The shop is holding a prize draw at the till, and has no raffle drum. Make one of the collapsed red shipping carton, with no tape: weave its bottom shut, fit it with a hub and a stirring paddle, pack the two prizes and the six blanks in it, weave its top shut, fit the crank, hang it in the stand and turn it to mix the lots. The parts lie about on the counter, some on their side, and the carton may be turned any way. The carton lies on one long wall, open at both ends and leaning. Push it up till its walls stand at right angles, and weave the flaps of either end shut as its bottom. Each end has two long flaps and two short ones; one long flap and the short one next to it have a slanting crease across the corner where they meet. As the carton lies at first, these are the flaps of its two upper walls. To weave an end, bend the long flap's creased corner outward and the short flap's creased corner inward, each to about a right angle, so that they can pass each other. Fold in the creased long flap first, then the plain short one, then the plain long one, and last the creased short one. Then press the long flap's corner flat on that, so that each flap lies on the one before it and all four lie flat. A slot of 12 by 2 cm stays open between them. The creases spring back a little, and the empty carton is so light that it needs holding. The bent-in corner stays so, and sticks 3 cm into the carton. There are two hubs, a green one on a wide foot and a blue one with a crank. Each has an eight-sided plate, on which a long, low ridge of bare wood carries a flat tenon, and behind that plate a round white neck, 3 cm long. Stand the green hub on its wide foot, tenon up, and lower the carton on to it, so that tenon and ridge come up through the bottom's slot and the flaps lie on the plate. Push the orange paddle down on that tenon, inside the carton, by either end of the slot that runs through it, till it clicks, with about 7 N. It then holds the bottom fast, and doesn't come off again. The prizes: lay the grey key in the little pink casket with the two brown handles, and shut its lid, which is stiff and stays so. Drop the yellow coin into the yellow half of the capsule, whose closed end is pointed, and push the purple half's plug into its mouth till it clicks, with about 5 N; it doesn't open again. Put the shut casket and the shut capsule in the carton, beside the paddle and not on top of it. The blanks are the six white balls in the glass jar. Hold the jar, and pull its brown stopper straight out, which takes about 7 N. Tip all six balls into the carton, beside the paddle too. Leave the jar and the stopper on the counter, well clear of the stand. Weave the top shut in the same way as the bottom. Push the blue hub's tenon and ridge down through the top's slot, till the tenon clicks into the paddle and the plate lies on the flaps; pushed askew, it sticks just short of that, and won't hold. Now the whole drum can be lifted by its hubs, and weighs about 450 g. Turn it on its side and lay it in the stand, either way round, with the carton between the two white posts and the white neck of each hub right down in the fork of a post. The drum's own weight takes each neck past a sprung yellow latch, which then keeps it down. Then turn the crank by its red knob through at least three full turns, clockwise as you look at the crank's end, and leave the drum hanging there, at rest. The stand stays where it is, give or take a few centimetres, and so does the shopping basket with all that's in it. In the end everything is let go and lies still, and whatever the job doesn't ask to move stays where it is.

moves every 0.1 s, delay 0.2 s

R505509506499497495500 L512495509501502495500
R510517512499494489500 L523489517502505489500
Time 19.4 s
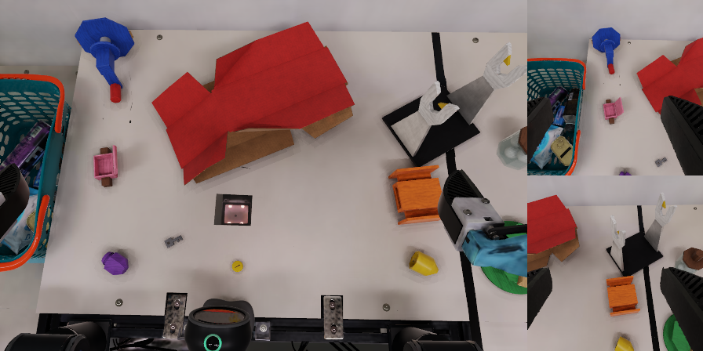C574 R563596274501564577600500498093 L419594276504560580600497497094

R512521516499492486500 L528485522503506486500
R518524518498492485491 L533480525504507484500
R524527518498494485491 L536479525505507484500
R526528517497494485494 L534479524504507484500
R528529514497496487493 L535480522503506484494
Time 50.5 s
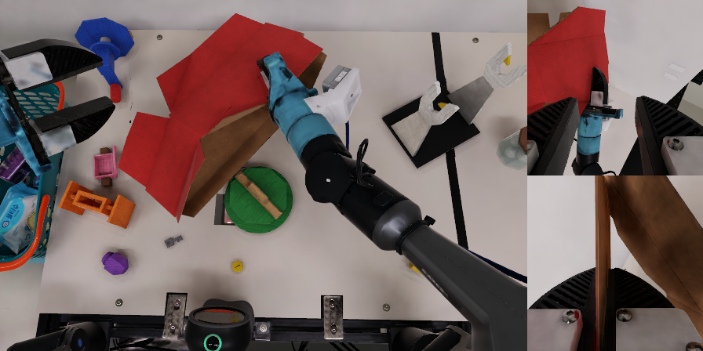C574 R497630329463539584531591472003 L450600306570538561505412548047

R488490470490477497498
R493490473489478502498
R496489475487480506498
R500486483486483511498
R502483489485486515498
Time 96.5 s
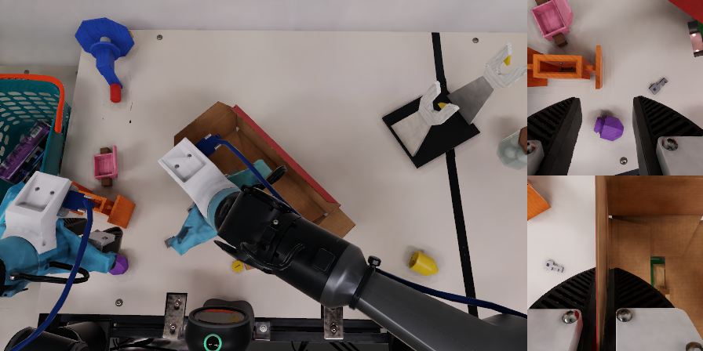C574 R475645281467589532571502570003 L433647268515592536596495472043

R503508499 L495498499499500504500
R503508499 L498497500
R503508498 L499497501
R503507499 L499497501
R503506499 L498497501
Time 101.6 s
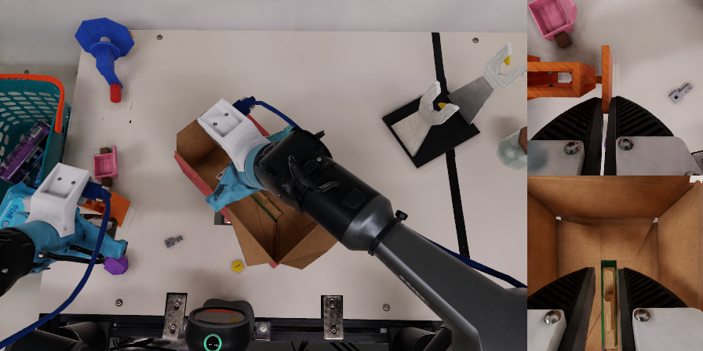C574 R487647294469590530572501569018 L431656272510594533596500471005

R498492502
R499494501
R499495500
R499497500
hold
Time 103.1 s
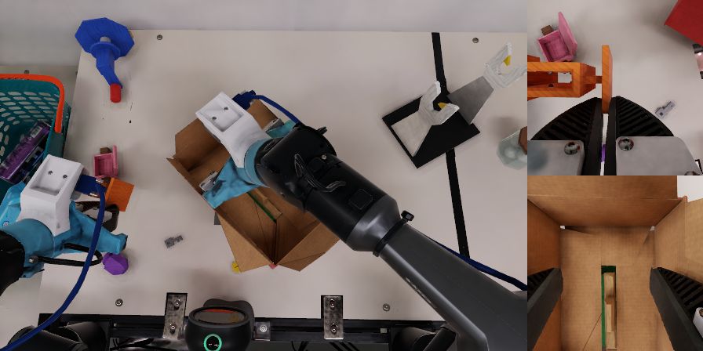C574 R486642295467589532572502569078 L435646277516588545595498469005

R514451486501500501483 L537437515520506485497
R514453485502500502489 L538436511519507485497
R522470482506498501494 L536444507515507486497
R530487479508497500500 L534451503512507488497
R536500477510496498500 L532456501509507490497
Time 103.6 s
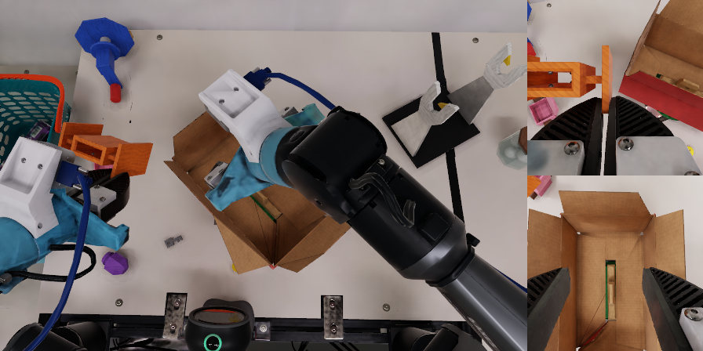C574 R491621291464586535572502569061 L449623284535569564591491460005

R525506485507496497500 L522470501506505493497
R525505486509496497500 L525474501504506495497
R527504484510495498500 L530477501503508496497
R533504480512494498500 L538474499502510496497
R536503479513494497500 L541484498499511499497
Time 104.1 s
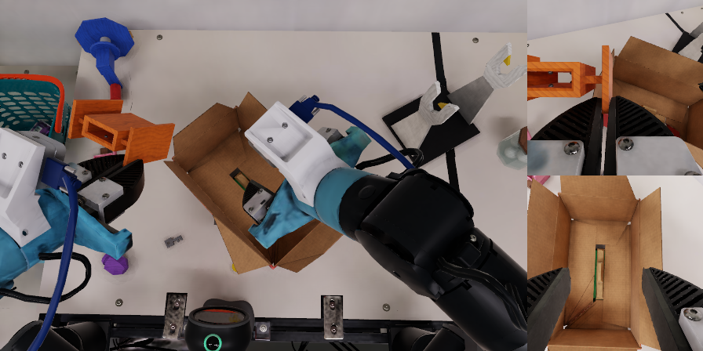C574 R503618283462582544569493572061 L460608283548558566586484452005

R537503479513494497500 L544495497496511502497
R536503480513494497500 L543503496493511505497
R535504480512494497500 L539514496492510508497
R536504479513494497500 L536521495491509511497
R536504480512494497500 L533523495492508511497
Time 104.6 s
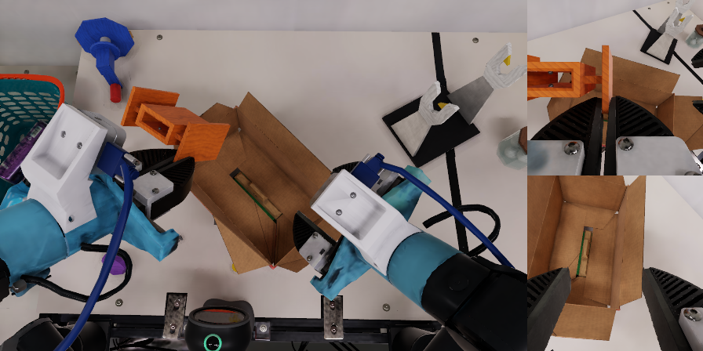C574 R517618273459573555563480575061 L477604282557561555578482440005

R524504488508496497500 L531529495492507513497
R511504494504497498500 L529533494492507514497
R502506497 L524531494493506513497
R501507499 L521533493493506515497
R499506500 L518533493494505515497
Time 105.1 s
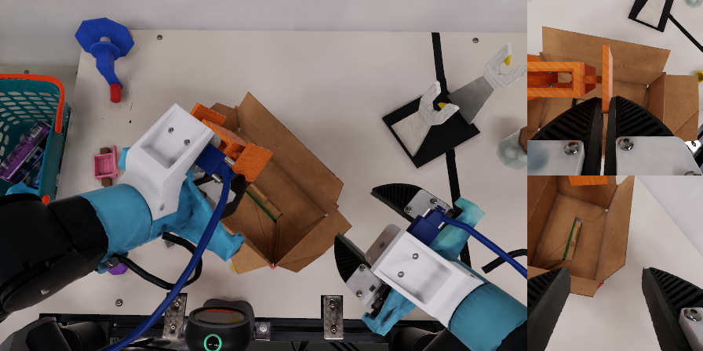C574 R528616267457565562559468574061 L489614279551576541574486434005

R499506500 L516532493494505514497
R499505500 L510523495496503510497
R499503500 L507519495497503508497
L506516496498502507497
L506516496498502507497
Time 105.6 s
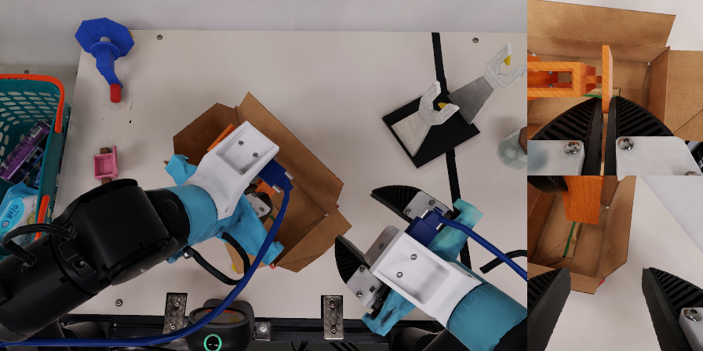C574 R528617267457566562558468575061 L496626277539587531572493431005

L505515496498502507497
L504513496499502506497
L504512497499502506497
L504511497499502505497
L503511497499502505497
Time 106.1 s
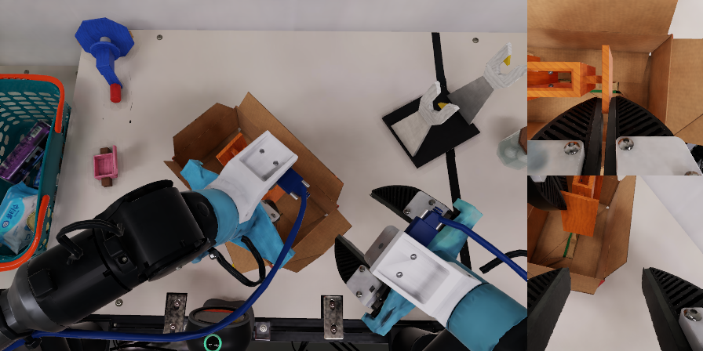C574 R528617267457566562558468575061 L498631275533590528571496429005

L503511497499502505497
L502508498499501504497
L501505498499501503497
L500503499
L500503499
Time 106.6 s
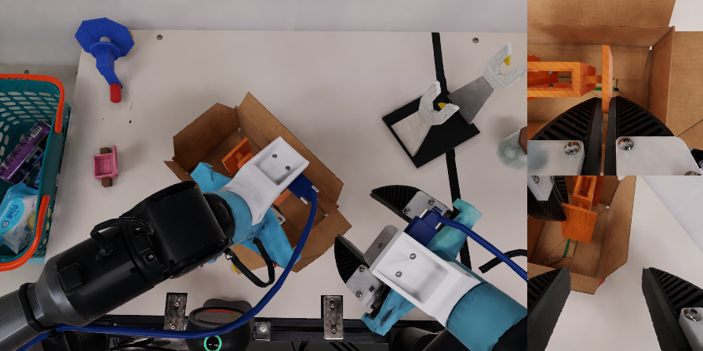C574 R528618267457566562558468575061 L499634274529592526570498428005

L500503499
L500503499
L500503499
hold
hold
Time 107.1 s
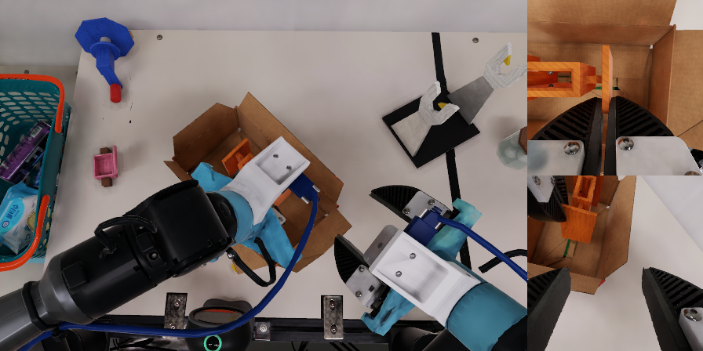C574 R528618267457566562558468575061 L499634274528593526570499428005

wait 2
L499506499
L498513498500500502497
L498519498
L498520498500500502497
L500514499
L501508500
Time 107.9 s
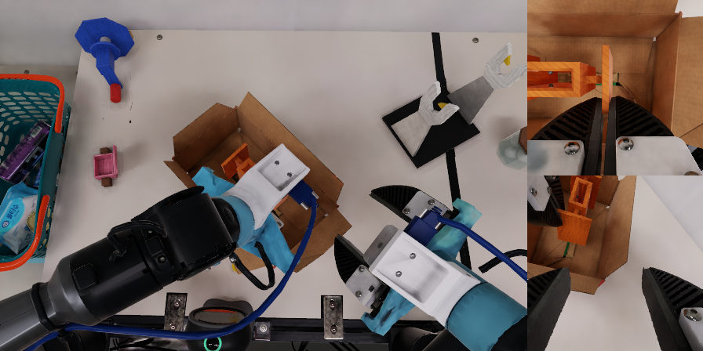C574 R528618267457566562558468575061 L498638273525593525569501428005

L502509501
L502513501
L502517501
L502518501
L501518500500499500497
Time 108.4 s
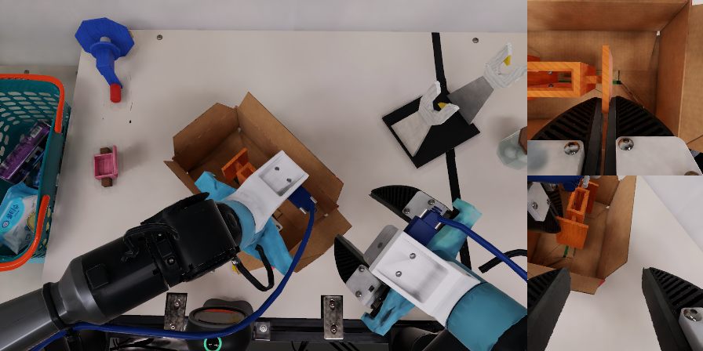C574 R528618267457566562558468575061 L497642273524594525569502427005

L500517499
L500513498
L498513497498499501497
L497513497498499502497
L497515497497498502497
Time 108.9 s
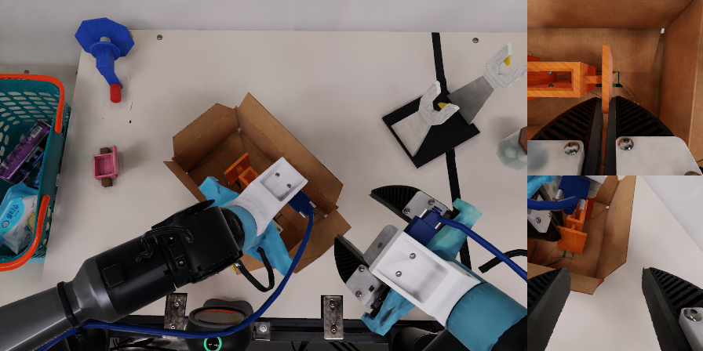C574 R528618267457566562558468575061 L498647273524594526569502427005

L496517496497498502497
L496519495496498503497
L495521495496498503497
L495520495496498503497
L495518494496498503497
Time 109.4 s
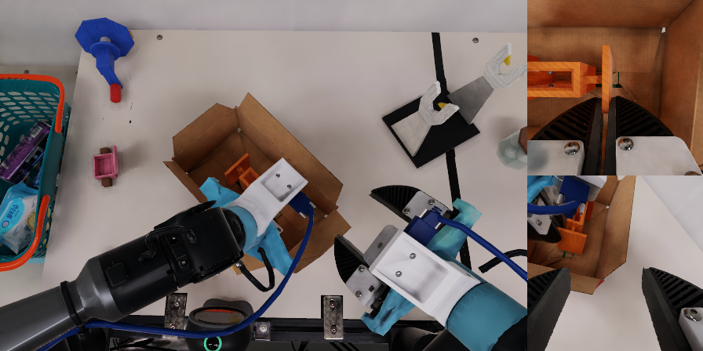C574 R528618267457566562558468575061 L498648273524594526569502427005

L495517494496498503497
L495513495497498502497
L495513495497499502497
L495513495497499502497
L495513495497499502497
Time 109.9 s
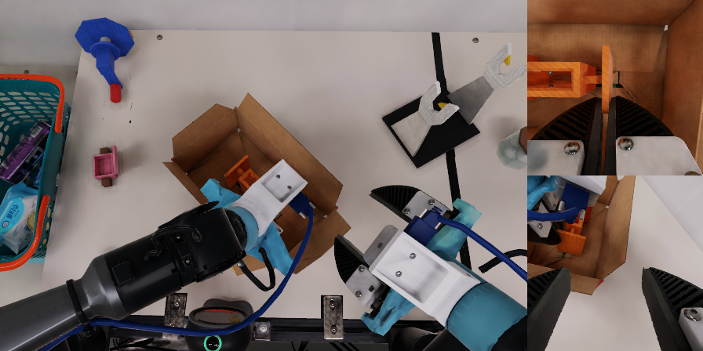C574 R528618267457566562558468575061 L498650273523594525569502428005

L495513495497499502497
L495513495497499502497
L495513495497499502497
L495513495497499502497
L495512496497499503497
L495512496497499503497
L494515494496499503497
L493517493495498504497
L492518492495498505497
L492518493495498505497
L493518493495498505497
L492518492495498505497
L492518493495498505497
L492518493495498505497
L492518492495498504497
L492518492495498505497
L492518493495498505497
L492518493495498505497
L492518492495498505497
L496509497498499502497
L500500501500500499497
L500493501
L501487502501500499497
L501488502
L501489502
L503489503502500497497
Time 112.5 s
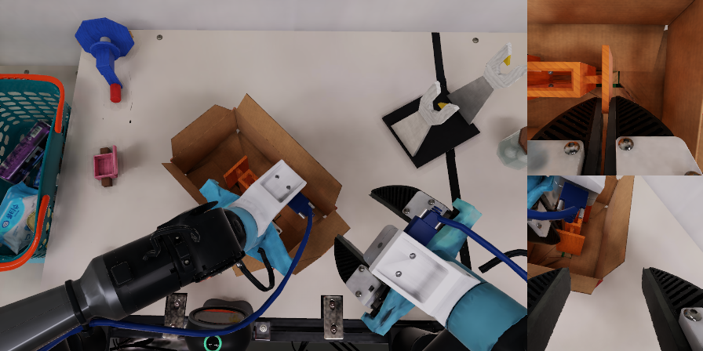C574 R528618267457566562558468575061 L497650273523594525569502428005

L504490503502500497497
L504490503502500497497
L504490503502500497497
L504490503502500497497
L503491502
L502493502
L501496501
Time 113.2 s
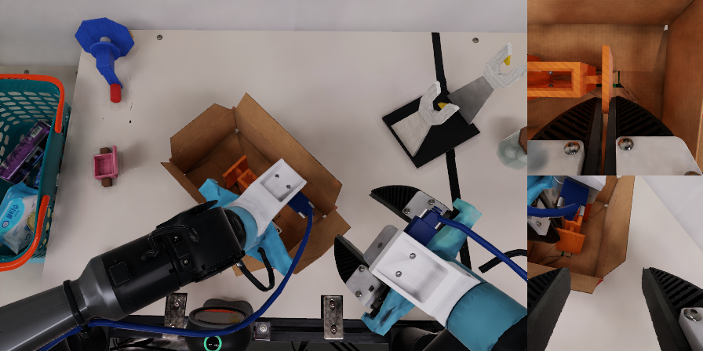C574 R528618267457566562558468575061 L497649273523594525570502428005

L501498501
hold
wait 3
L502496504500502500497
L503493508500504500497
L505494515500507501497
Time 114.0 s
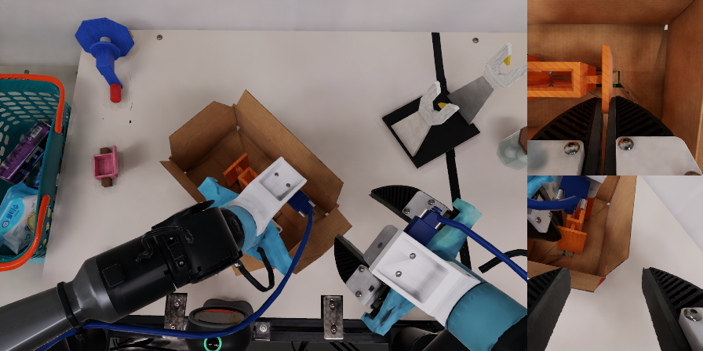C574 R528618267457566562558468575061 L498647273524593526569502428005

L505500518499509501497
L505505520498510502497
L506506520498510502497
L507505520498510502497
L507504519498510501497
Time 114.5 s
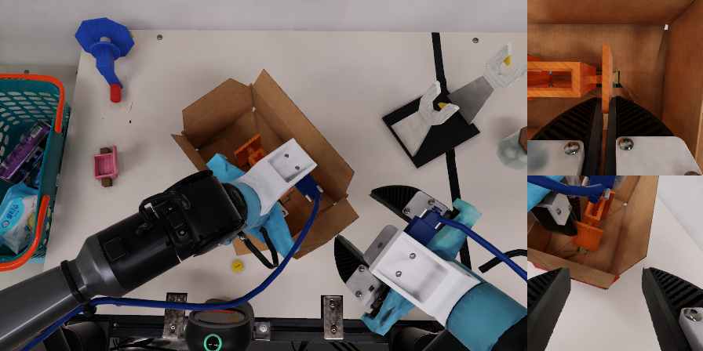C574 R528618267457566562558468575061 L501644280528593525561503421005

L507504519498510501497
L507504519498511501497
L508504518498511501497
L507504518498510501497
L505509512498507501497
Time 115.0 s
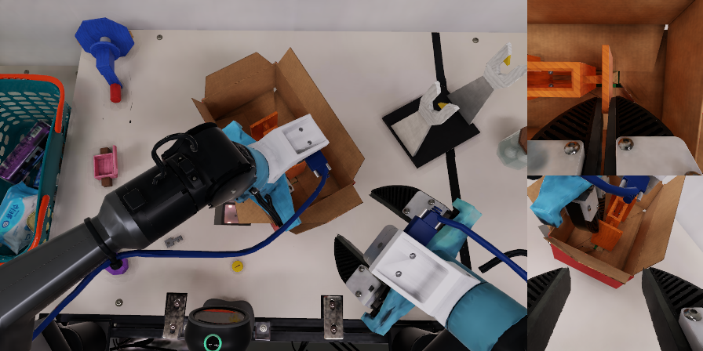C574 R528618267457566562558468575061 L504644289530593522549504413005

L503514507497505500497
L502519502497502500497
L502522500
L502517500
L502512499
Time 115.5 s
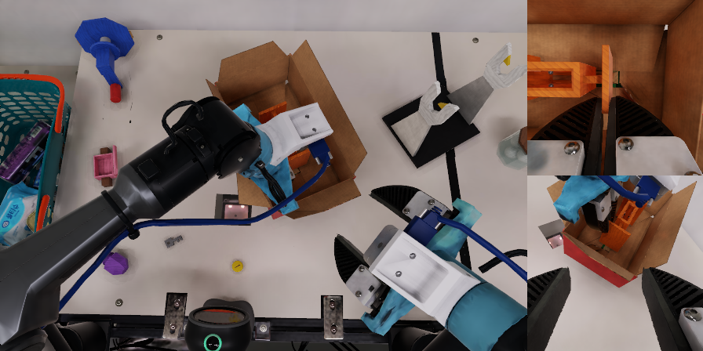C574 R528618267457566562558468575061 L505647294531593518541504409005

L502508499498500499514
L502506499498500499514
L501506499498499499510
L500507497497499500500
L499507497497499500500
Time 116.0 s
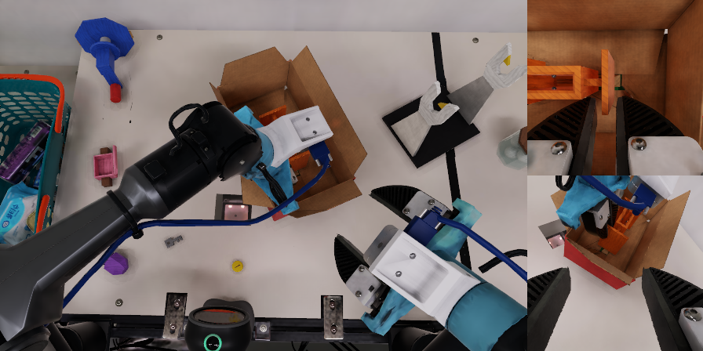C574 R528618267457566562558468575061 L506649295532593519541505409016

L498507497
L498507497
L493486495
L488464494501500500500
L484445493504500496500
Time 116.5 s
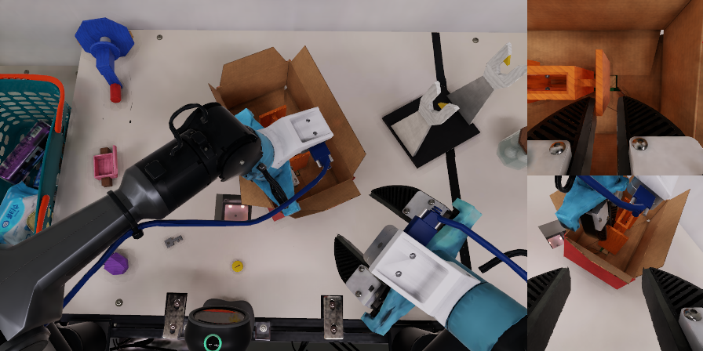C574 R528618267457566562558468575061 L507649294533593518541503409017

L483434495508499492500
L477436496510499491500
L472440495511499490500
L464447492512500491508
L459453488512500492508
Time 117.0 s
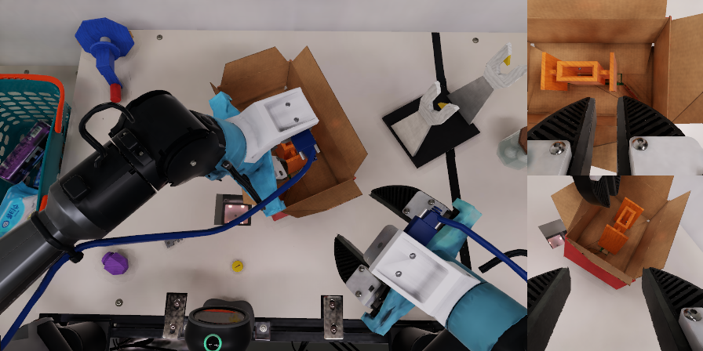C574 R528618267457566562558468575061 L501628293541588526543507410017

L459465486511499493509
L460475486509499494505
L466483487508499496500
L467497486505499498506
L466508486504499500506
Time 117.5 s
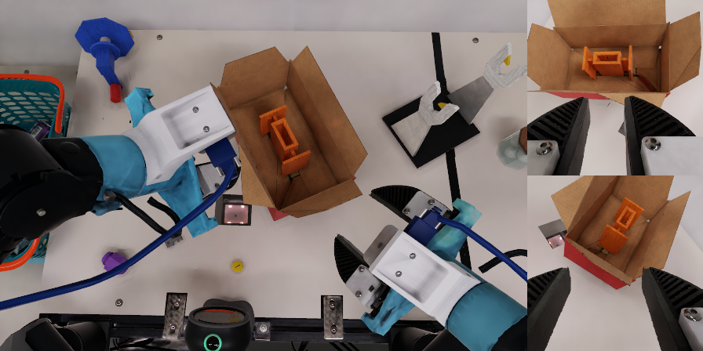C574 R528618267457566562558468575061 L484611288549578539545515412028

L468514486503499501500
L472522487501499502505
L476527488499499503500
L478530489498499503500
L480533489496499504500
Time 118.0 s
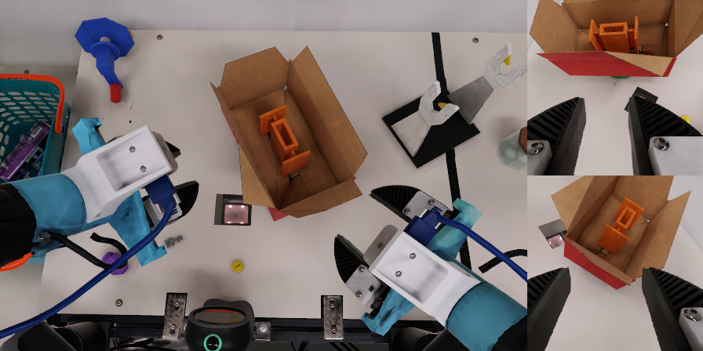C574 R528618267457566562558468575061 L471616282548577542546519413036

L481534488495499504500
L483535488495499504500
L484536487494499504506
L484536487493499505506
L485535487493499505500
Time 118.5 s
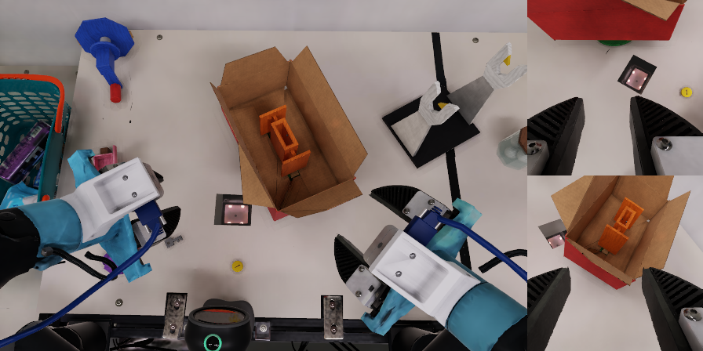C574 R528618267457566562558468575061 L462631277542583537547515413039

L485536485493499505500
L486535484492499504500
L486533484492500504500
L491523489495500502500
L493519490496500502505
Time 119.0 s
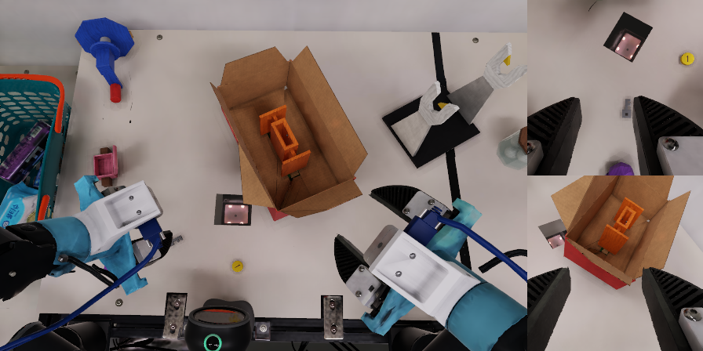C574 R528618267457566562558468575061 L456646271536589528547509412043

L494516491496500502505
L493515491496500502500
L494514491496500502500
L495512492496500502500
L496510494497500501500
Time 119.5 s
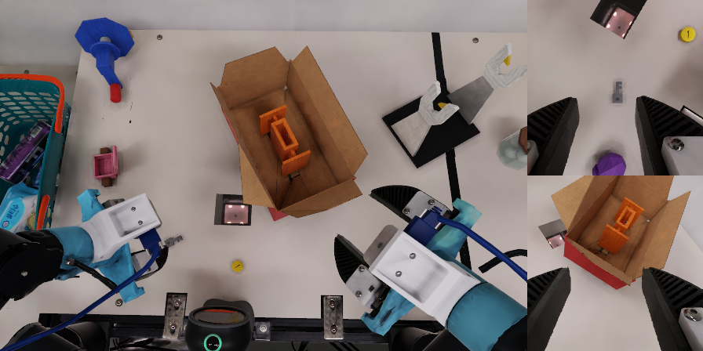C574 R528618267457566562558468575061 L452654266533592522547505412048

L496509495497500501500
L497509495497500501500
L497509494497500501500
L497509494497500501500
L498507496
